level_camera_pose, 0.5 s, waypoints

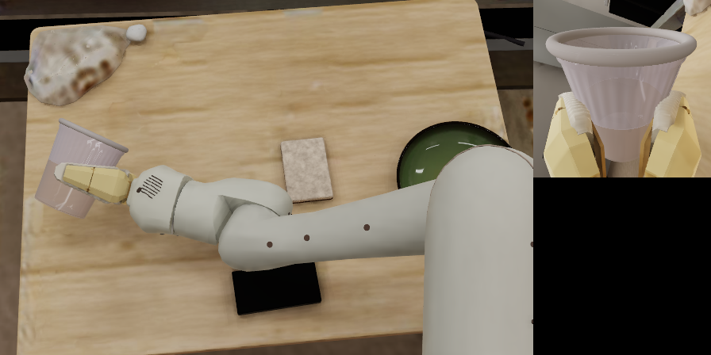R -271 974 388, -95 7 29, 15 95 26, 98. Camera 1083, 0 93 37, 100 0 0
R432744347405507529515595526098

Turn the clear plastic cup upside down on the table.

R434737358406506535492592463093
